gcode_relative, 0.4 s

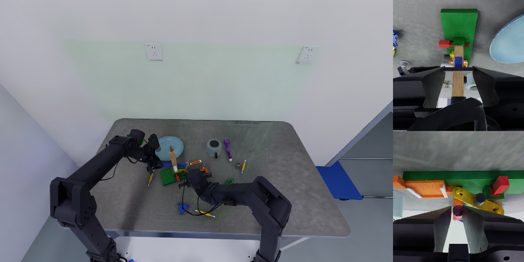R 360 -5 77, 74 30 -60, -37 93 1, 13. L 373 155 161, 19 -51 -84, 93 36 -1, 40. Camera -75 -39 849, 70 1 -71, 2 -100 0

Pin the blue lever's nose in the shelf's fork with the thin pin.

T1 G91 G1 X0.4 Y-0.6 Z-0.3 A0.0 B0.0 C0.0 S0.0
T2 G91 G1 X0.0 Y0.0 Z0.0 A0.0 B0.0 C0.0 S0.0
